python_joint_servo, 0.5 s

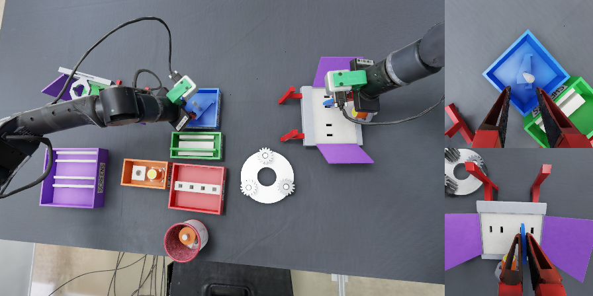R joints 26 129 -107 22 -67 -79, 488 -368 89, -2 47 -88, 100 4 0, 6. L joints -21 165 -88 33 67 -33, 486 9 53, 24 -26 -93, -74 -67 0, 38. Camera 297 -210 676, 13 19 -97, 1 -98 -19
right.servo_j([0.455, 2.248, -1.866, 0.391, -1.177, -1.381])
right.gripper.move(0.006)
left.servo_j([-0.366, 2.872, -1.539, 0.571, 1.178, -0.577])
left.gripper.move(0.038)

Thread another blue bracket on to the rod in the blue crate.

right.servo_j([0.546, 2.367, -1.950, 0.619, -1.318, -1.009])
right.gripper.move(0.000)
left.servo_j([-0.478, 2.785, -1.261, 0.702, 1.073, -0.692])
left.gripper.move(0.050)
